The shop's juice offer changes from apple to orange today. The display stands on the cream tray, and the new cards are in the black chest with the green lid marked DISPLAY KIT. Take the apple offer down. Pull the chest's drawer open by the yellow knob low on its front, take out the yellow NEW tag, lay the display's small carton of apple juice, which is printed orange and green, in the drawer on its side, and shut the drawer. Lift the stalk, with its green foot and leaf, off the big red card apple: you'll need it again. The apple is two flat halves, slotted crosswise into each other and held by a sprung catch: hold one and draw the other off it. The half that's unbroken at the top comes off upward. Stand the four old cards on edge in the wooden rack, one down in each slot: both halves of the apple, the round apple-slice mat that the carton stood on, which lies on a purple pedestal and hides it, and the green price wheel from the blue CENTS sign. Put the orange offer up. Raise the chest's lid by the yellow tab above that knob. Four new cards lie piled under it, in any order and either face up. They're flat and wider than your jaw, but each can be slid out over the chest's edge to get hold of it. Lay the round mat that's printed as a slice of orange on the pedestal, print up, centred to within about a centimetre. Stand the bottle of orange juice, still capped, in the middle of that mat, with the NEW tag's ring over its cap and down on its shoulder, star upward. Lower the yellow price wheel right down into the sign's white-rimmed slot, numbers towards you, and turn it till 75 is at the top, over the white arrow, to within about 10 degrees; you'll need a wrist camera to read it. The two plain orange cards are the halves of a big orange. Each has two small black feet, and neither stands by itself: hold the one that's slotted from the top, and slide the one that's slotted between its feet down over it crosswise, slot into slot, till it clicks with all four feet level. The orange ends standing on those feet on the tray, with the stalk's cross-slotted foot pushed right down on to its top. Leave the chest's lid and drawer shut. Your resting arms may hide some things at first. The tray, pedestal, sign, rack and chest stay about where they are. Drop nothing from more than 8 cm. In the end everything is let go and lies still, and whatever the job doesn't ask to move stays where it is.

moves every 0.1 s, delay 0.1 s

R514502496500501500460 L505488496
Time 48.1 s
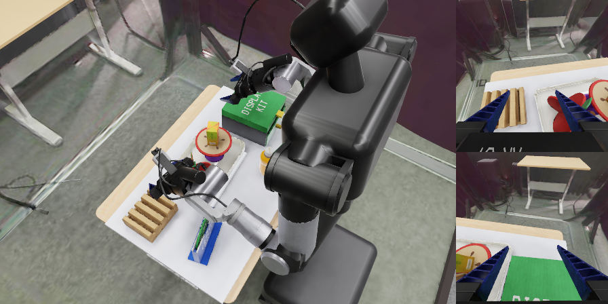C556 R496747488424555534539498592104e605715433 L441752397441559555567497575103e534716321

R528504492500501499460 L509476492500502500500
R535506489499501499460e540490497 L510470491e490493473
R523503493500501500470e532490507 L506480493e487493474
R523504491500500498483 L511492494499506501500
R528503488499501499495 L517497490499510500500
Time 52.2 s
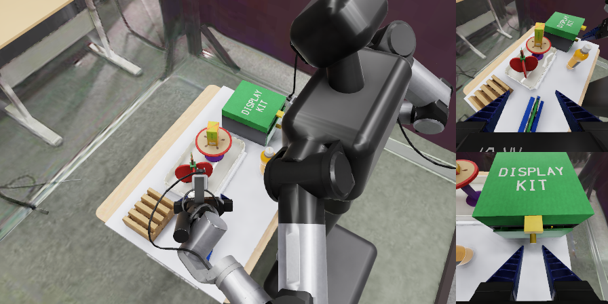C556 R555776466438571535548499587040e646690413 L479741371497564577600500504103e525677271

R492511505
R494509504
R494506503
R495505502
R496506501e498504507
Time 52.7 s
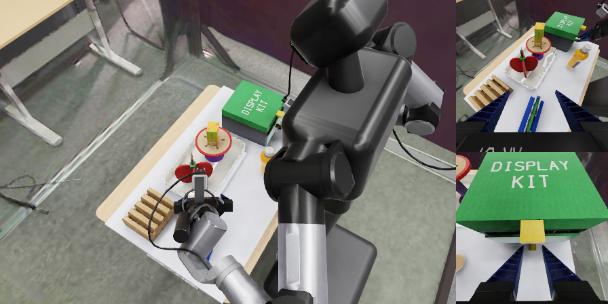C556 R552780468438571535548499587040e643694416 L479741371497564577600500504103e525677271

R496506501e498504508
R495505501
R495504502
R497503501
R499501500499500500460
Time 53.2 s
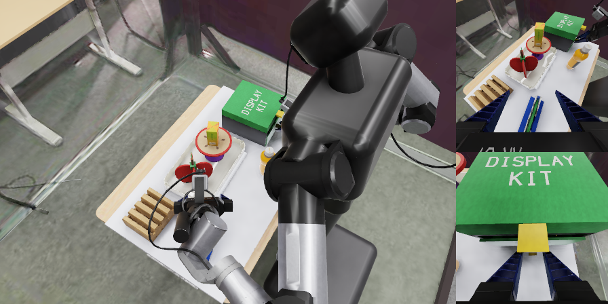C556 R550782469438571535548499588040e642696418 L479741370497564577600500504103e525677271

R500501499499500500460
R500500500500500500475
R500500500500500500485
R500500500500500500484
R500500500500500500484
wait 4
R506500496
R513500492
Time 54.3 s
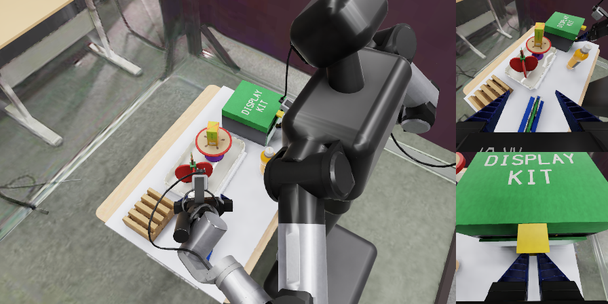C556 R550783469438571534548500588016e643695418 L479741370497564577600500504103e525677271

R522500487
R528500484
R528500484
R524500487
R519500489
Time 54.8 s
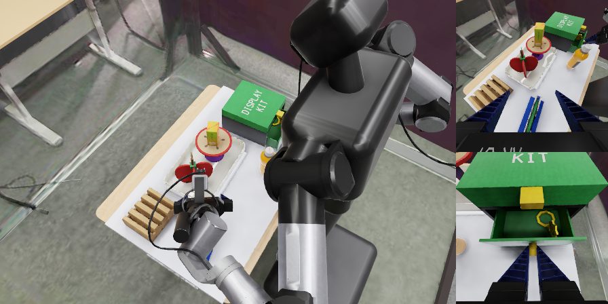C556 R561783463438571534548500588016e648688414 L479741370497564577600500504103e525677271

R510500494
R508500495
R510500494
R510500494
R508500495
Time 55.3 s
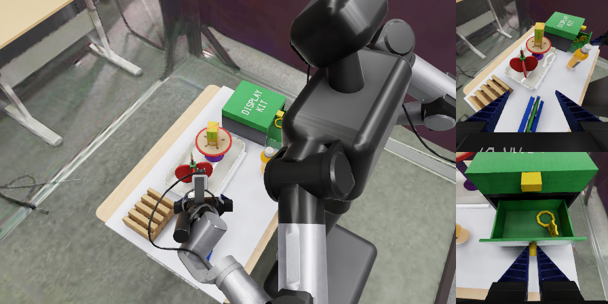C556 R568783459438571534548500587016e650683412 L479741370497564577600500504103e525677271

R507500496
R506500496
R506499496
R507499496
R504500497
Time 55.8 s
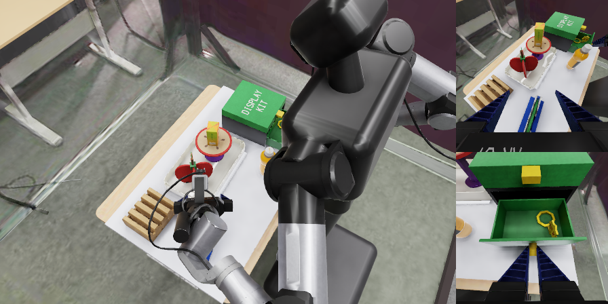C556 R571783458438571534548500587016e651681411 L479741370497564577600500504103e525677271

hold
hold
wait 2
R500499500500500500514
R500499500500500500514
R500500500500500500511
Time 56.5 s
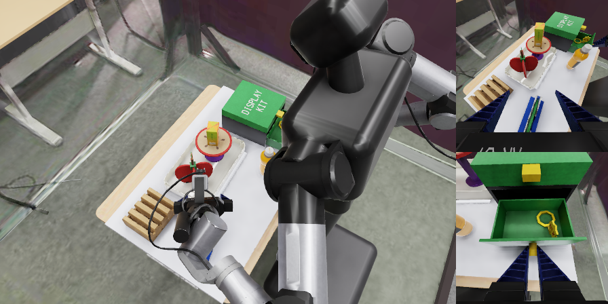C556 R571782457438571534548500588028e652680410 L479741370497564577600500504103e525677271

hold
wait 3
R503487498
R506475497
R510470503498499496500
R512470508495497491500
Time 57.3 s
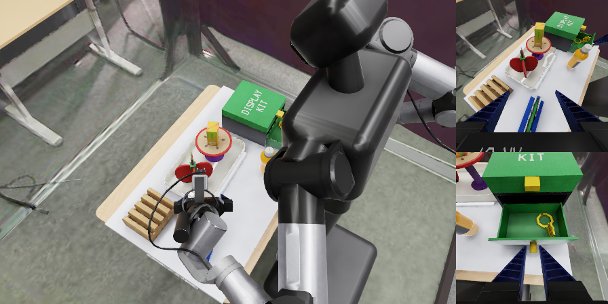C556 R573776456439572533548500588029e654676412 L479741370497564577600500504103e525677271

R500476517495495488500
R489484523494494487500
R482491525495493487500
R484496523496494488500
R487498516498496493500
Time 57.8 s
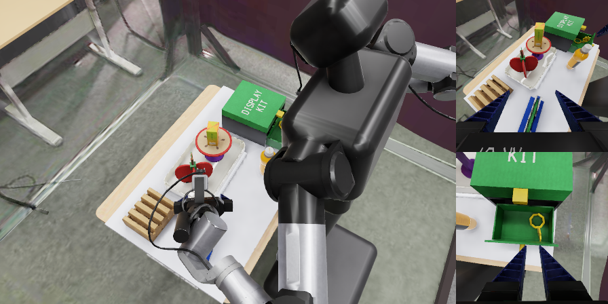C556 R572769466458589518539500592029e655675435 L479741370497564577600500504103e525677271

R491501513498497493500
R496505510496497490500
R494504511497497491500
R497506506498498493500
R500506502498498494500
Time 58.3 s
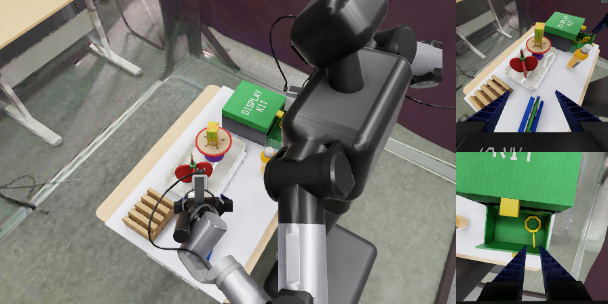C556 R570771471470595512535499594029e648682451 L479741370497564577600500504103e525677271

R502506500497499495500
R502506502498499495500
R503507501498498495500
R502506500498498495500
R501503501499499497500
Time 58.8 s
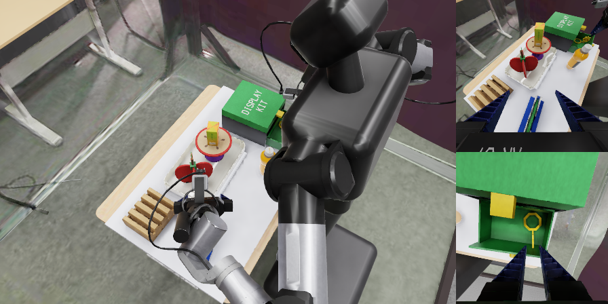C556 R571774471479597507532500595029e643685456 L479741370497564577600500504103e525677271

hold
hold
hold
R499507500
R498512500500501500500
R498512499
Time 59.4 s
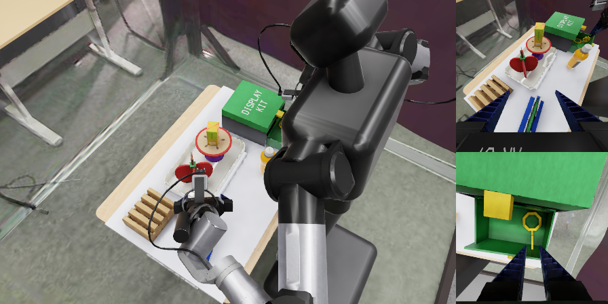C556 R570777471480598507532500595029e642687457 L479741370497564577600500504103e525677271

R498508500
R499507500
R499507500
R499507500
R498506501
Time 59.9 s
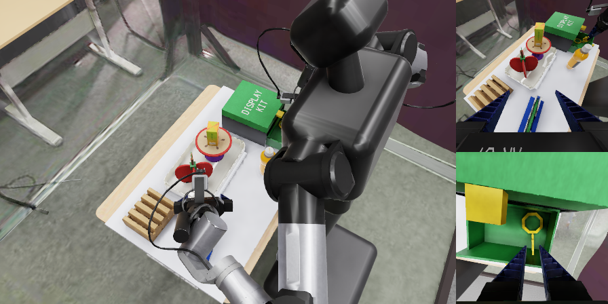C556 R570781471480598507532500595029e640689456 L479741370497564577600500504103e525677271

R498507500
R499505500
R500502500500501500471
R499501500500501500471
R499500500500500500486
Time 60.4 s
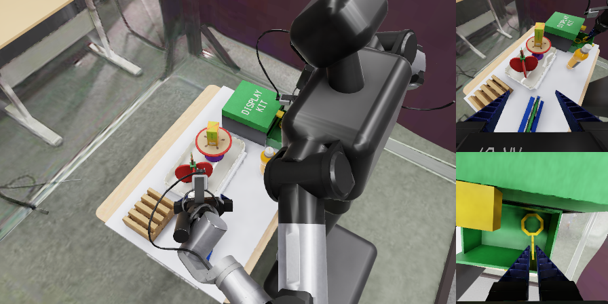C556 R569783472480598507533500595009e639690456 L479741370497564577600500504103e525677271

hold
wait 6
R500484500
R500467500
R498460502
R498460502
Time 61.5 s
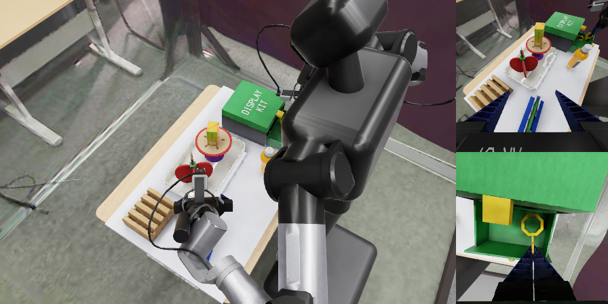C556 R569774471481598506532500595004e640687458 L479741370497564577600500504103e525677271

R494474488499496500496
R489487473497493500496
R490494473497493500496
R489496474497493500496
R488498469496492499496
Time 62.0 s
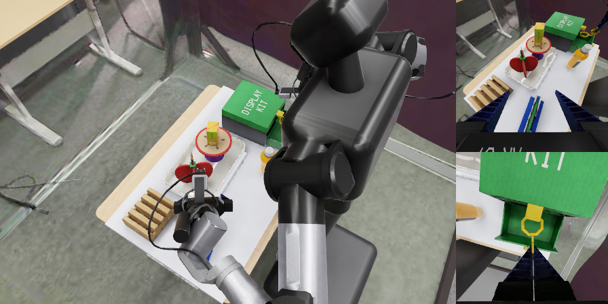C556 R566765461482598500523504597004e638687461 L479741370497564577600500504103e525677271

R486497466496490500496
R483498468497490500496
R480499468497490500496
R478500469496489501496
R473501479498490502496
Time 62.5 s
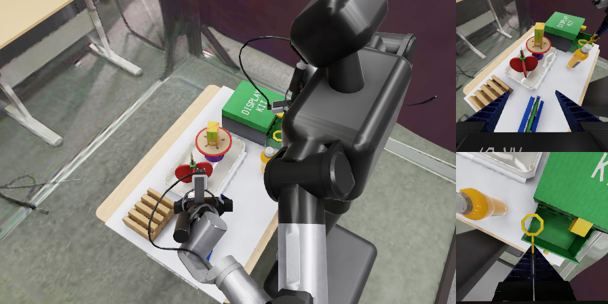C556 R557764444483598490504510599004e627695463 L479741370497564577600500504103e525677271

R467501488501491503496
R465501491502492503496e464510512
R465501492502492502496e461507514
R465502494502490502496
R464502494502490502496
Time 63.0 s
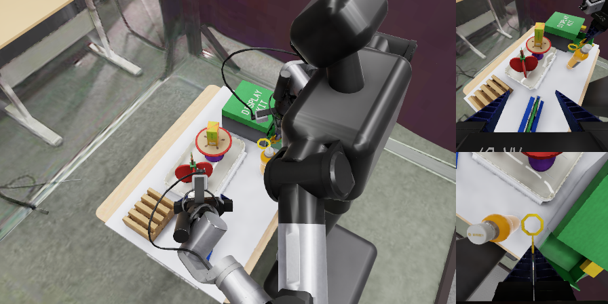C556 R539765439481598490487508599004e609701467 L479741370497564577600500504103e525677271

R465501491503491501496
R466500488504491501496e455501505
R467501487504490500496e455497506
R472502481503490501496
R477502473501492501496
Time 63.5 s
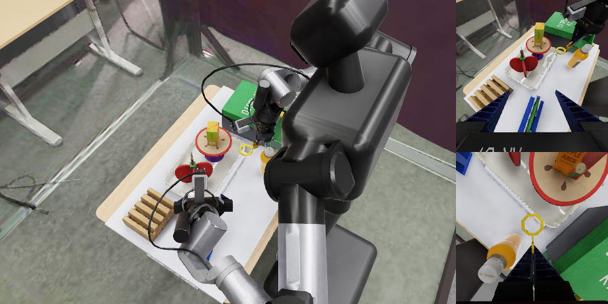C556 R524765434481598492471502596004e590703467 L479741370497564577600500504103e525677271

R480502471501493501496
R485506470501494501496e474500492
R493511468501494501496e480500492
R496513468501494501496
R498519471500495500496
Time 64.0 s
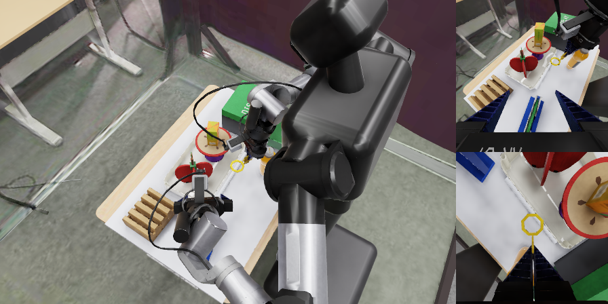C556 R516768418480598492460500592004e577705462 L479741370497564577600500504103e525677271

R499523476500497499496
R501522482500498499496
R501518485500498499496e494501494
R501516491e494499498
R499514496
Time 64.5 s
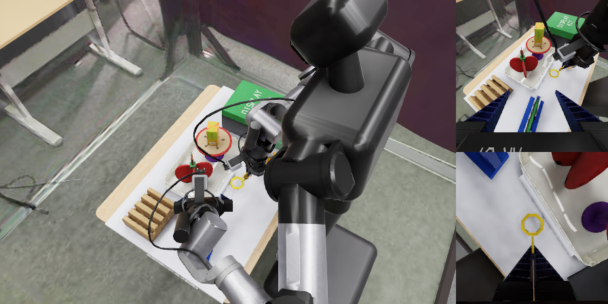C556 R516779407482598490454500589004e574708455 L479741370497564577600500504103e525677271

R500512498
R500508498
R500507498
R499507499
R500507499
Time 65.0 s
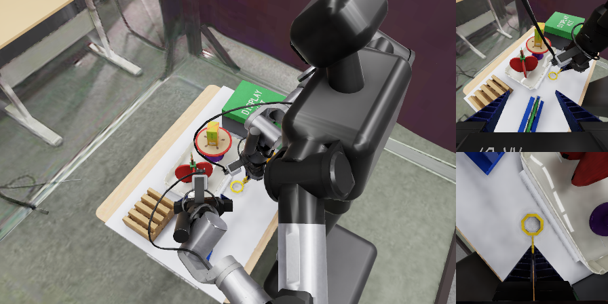C556 R516784407482598491455500589004e573708454 L479741370497564577600500504103e525677271

R500507499
R500507499
R500505499
R500502499
Re497498503
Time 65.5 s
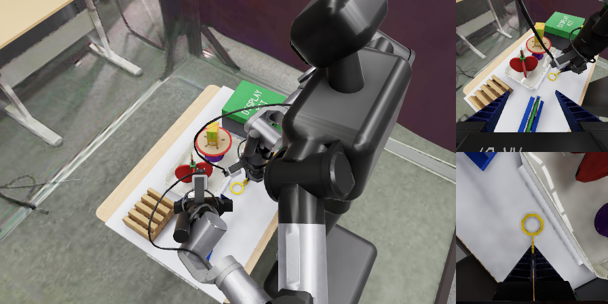C556 R516786407482598491455500589004e573708454 L479741370497564577600500504103e525677271

Re497498503
hold
hold
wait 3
R500500500500499500521
R500500500500499500521
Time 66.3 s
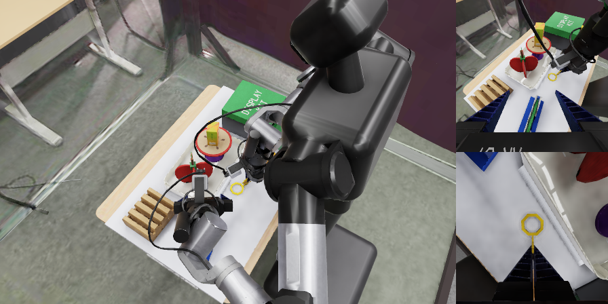C556 R516786407482598491454500589007e573708455 L479741370497564577600500504103e525677271

R500501500500500500515
R500501500
hold
hold
hold
R502484502500500501540
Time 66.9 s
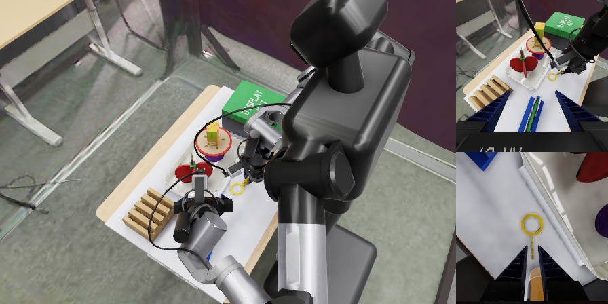C556 R516786407482598491454500589024e574707456 L479741370497564577600500504103e525677271

R505467505500501501540
R497467510498504508535
R489474515497508514516
R490480517497509515506
R488481515497509515500
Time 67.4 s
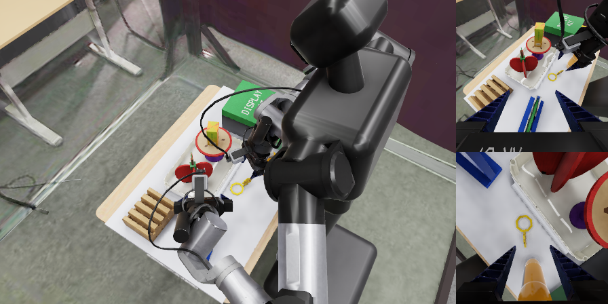C556 R514774413468594491462496593074e580706462 L479741370497564577600500504103e525677271

R490482516497509514500
R489482516496509515500
R489482517497509515500
R490483517497509514500
R490483517497509514500
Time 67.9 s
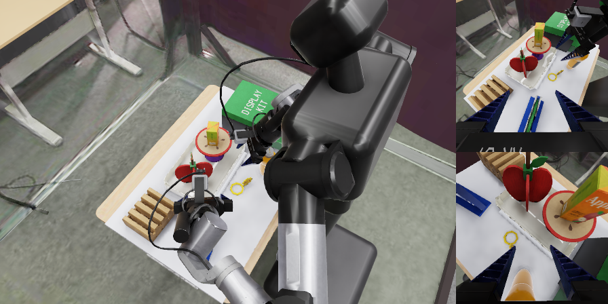C556 R508764422442581495481493598074e595704466 L479741370497564577600500504103e525677271

R490483518497509515500
R490483517497509515500
R491483518497509514500
R490483518497509514500
R490483518497510514500e526503481
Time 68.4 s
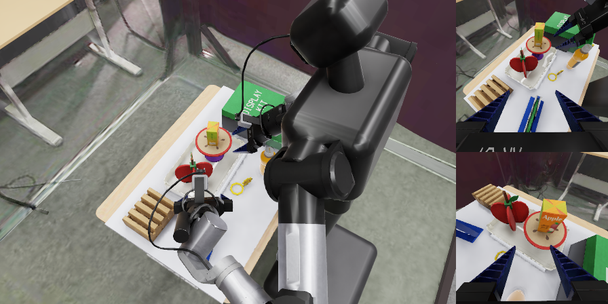C556 R501755431421561503499495600074e609703464 L479741370497564577600500504103e525677271

R490485519497510514500e525505477
R490485519497510514500
R496493512499505507500
R500500504
hold
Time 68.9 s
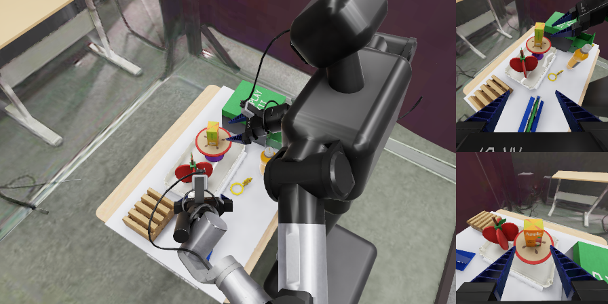C556 R497748438411544512513500599074e618705456 L479741370497564577600500504103e525677271

hold
hold
R490504502
R482507503500499501500
R486504503
R489505503
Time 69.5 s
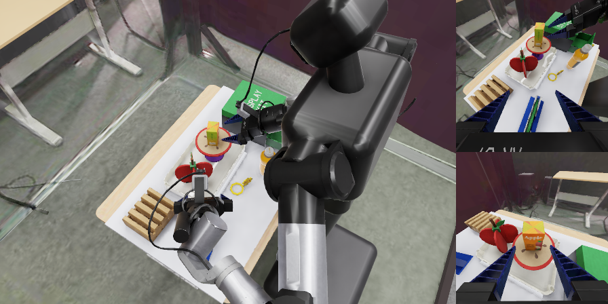C556 R493750440411544511512500599074e614706457 L479741370497564577600500504103e525677271

R487505501
R488505502
R492503502
R493503501
R493502500
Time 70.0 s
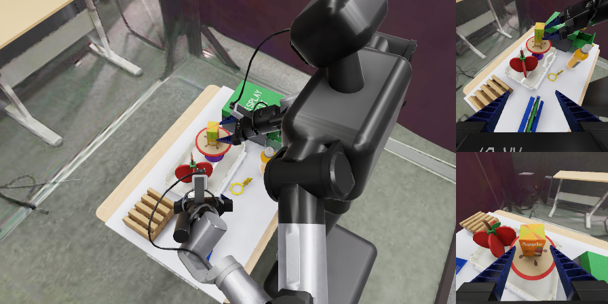C556 R488752440411544511512500599074e610707457 L479741370497564577600500504103e525677271

R494502500
R494502500
R493503501
R494502501
R497501500499499500460
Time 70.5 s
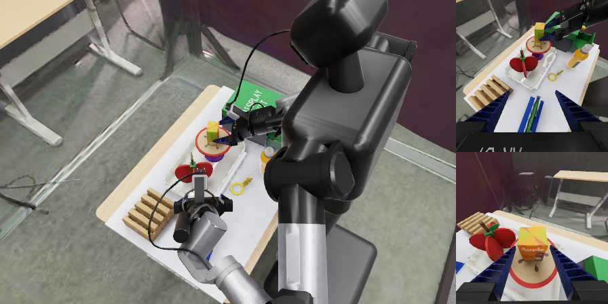C556 R485754441411544511512500599074e608708457 L479741370497564577600500504103e525677271

R499500499499499500460
R500500501500500500460
R500500500500500500460
R500500500500500500460
R500500500500500500460
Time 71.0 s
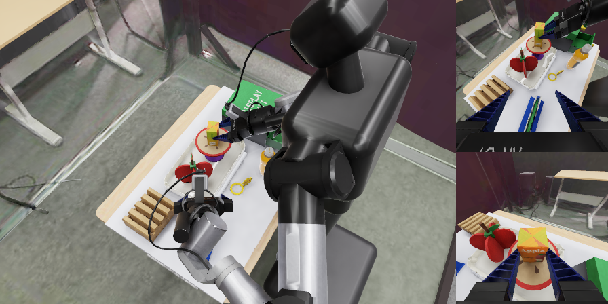C556 R484754441411544510511500599049e607708458 L479741370497564577600500504103e525677271

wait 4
R500485500
R500470500
R505473505494504498490
R514487513487509495490
R518493517486511495490
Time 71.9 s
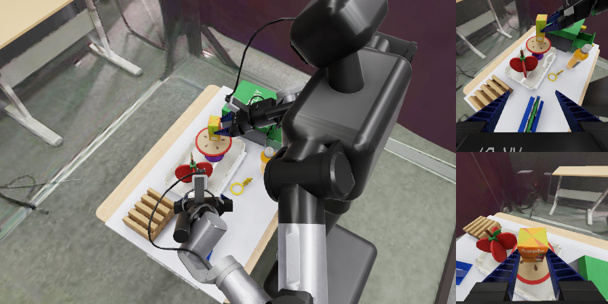C556 R488747444414550511518509598049e608705462 L479741370497564577600500504103e525677271

R519493516486511495490
R520494516486510494490
R519493517486510494490
R520493516486511494490e512493504
R521493515486511495490e514493503
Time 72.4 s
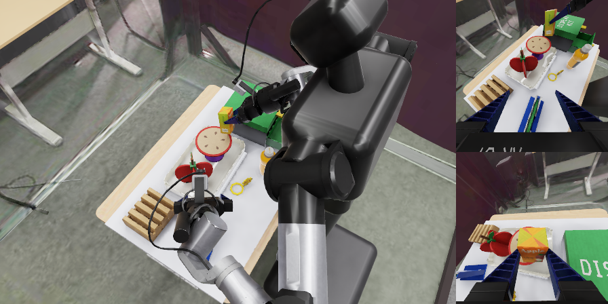C556 R498745451422561512537529588049e613701466 L479741370497564577600500504103e525677271

R523494514486511495490
R524494515487511494490
R524494514487511493490
R524494514487511493490
R525495513487512494490
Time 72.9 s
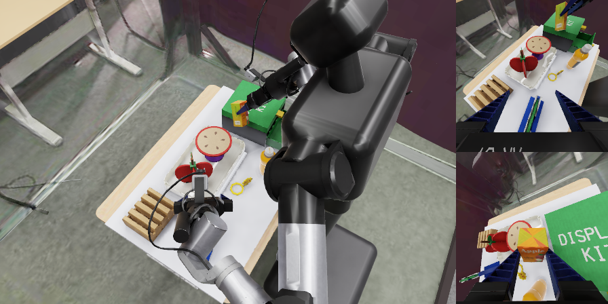C556 R511743457433574509558544568049e619695470 L479741370497564577600500504103e525677271

R527496512487512494490
R529498511488512493490
R529499511489512493490e517489498
R531501508488512493490e518490496
R533502508488513492490
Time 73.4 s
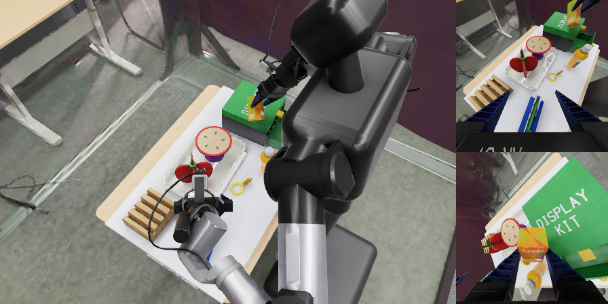C556 R526743462445583504577549541049e628688471 L479741370497564577600500504103e525677271

R534503507489513492490
R535503506490513492490
R522502504494507495490
R521504503494507495490
R529507502492512493490
